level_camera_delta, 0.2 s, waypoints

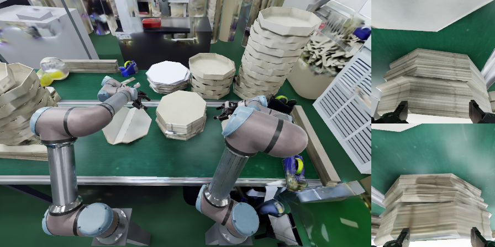R 208 802 750, -79 57 24, -30 -2 -95, 87. L -253 806 836, 82 56 -9, 9 4 100, 88. Camera 970, 1 77 63, 100 -1 0

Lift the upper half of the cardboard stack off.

R495511512502494502500 L508511515502508498500
